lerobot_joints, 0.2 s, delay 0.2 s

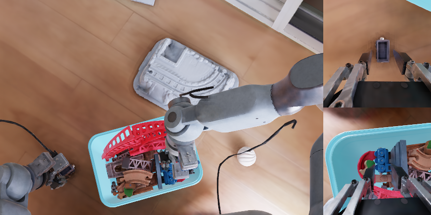R joints 9 73 -95 89 -16 16 -45, 251 2 110, -27 13 -96, -5 99 14, 34. L joints 78 -53 -27 -85 23 20 57, 297 339 40, 15 -26 -95, -85 -52 1, 44. Camera 117 53 1445, 24 -3 -97, -14 -99 0
{"right_j1.pos": 8.6, "right_j2.pos": 73.3, "right_j3.pos": -95.1, "right_j4.pos": 89.3, "right_j5.pos": -16.4, "right_j6.pos": 15.7, "right_j7.pos": -45.1, "right_grip.pos": 34, "left_j1.pos": 78.4, "left_j2.pos": -52.7, "left_j3.pos": -26.6, "left_j4.pos": -85.1, "left_j5.pos": 22.8, "left_j6.pos": 20.4, "left_j7.pos": 57.4, "left_grip.pos": 43}

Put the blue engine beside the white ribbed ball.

{"right_j1.pos": 5.5, "right_j2.pos": 74.4, "right_j3.pos": -95.6, "right_j4.pos": 86.5, "right_j5.pos": -18.1, "right_j6.pos": 15.0, "right_j7.pos": -43.5, "right_grip.pos": 35, "left_j1.pos": 78.4, "left_j2.pos": -52.7, "left_j3.pos": -26.6, "left_j4.pos": -85.1, "left_j5.pos": 22.8, "left_j6.pos": 20.4, "left_j7.pos": 57.4, "left_grip.pos": 44}
